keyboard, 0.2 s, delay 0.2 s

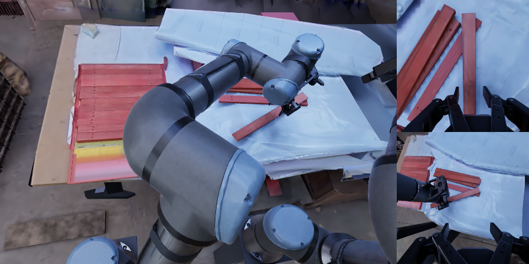R 543 431 492, -29 92 26, 92 19 33, 88. L 364 658 555, 14 98 14, 56 4 -83, 54. Camera 870, 9 83 54, 99 -11 0

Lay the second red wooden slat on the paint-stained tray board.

L> d1 f9 w1
